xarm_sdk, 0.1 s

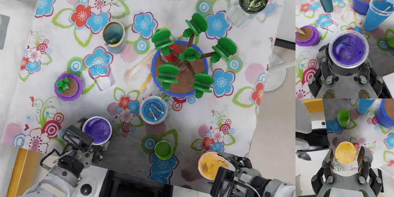R 193 -155 93, 9 66 -74, 99 -12 1, 78. L 216 180 39, 83 -24 -50, -29 -96 -1, 76. Camera 281 65 849, 6 0 -100, 24 -97 2
right.set_servo_cartesian([192.6, -154.9, 93.4, 179.6, -42.1, 83.2])
right.set_gripper_position(547)
left.set_servo_cartesian([215.8, 180.0, 39.4, -179.3, -59.7, -17.2])
left.set_gripper_position(539)

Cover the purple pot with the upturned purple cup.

right.set_servo_cartesian([192.7, -154.5, 93.6, 179.5, -42.2, 83.3])
right.set_gripper_position(551)
left.set_servo_cartesian([216.0, 179.9, 41.1, -179.4, -59.7, -17.1])
left.set_gripper_position(489)
